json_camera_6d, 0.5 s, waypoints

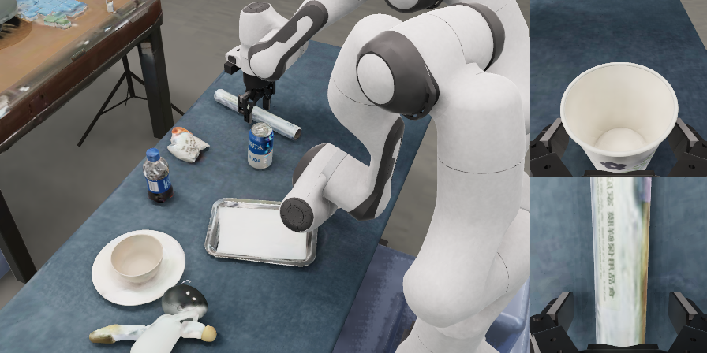R -22 -183 1626, 0 72 70, 63 -55 56, 73. L 171 29 1373, 34 -13 93, 90 33 -28, 77. Camera 1035, 0 -71 -70
{"right": {"position": [-0.022, -0.183, 1.626], "rotation": [-0.781, -0.437, 0.447, 0.625, -0.545, 0.558], "gripper": 0.073}, "left": {"position": [0.171, 0.029, 1.373], "rotation": [0.265, -0.936, -0.233, 0.901, 0.326, -0.285], "gripper": 0.077}}

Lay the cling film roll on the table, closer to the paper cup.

{"right": {"position": [-0.022, -0.184, 1.626], "rotation": [-0.781, -0.437, 0.446, 0.624, -0.546, 0.558], "gripper": 0.004}, "left": {"position": [0.171, 0.029, 1.373], "rotation": [0.265, -0.938, -0.225, 0.901, 0.324, -0.288], "gripper": 0.085}}
